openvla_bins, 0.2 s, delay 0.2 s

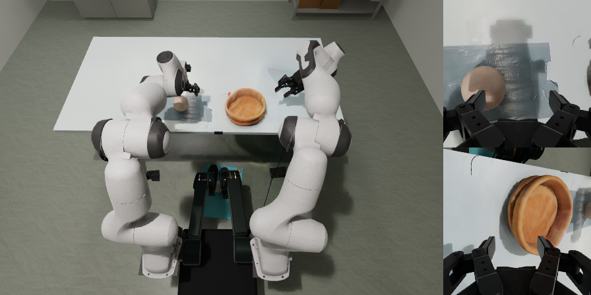R 312 -287 1226, -56 40 72, -83 -29 -48, 58. L -178 -283 1256, 15 25 96, 99 4 -17, 84. Camera 1088, -1 -48 -87

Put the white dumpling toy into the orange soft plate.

128 128 128 128 128 128 174 119 129 131 129 128 128 254
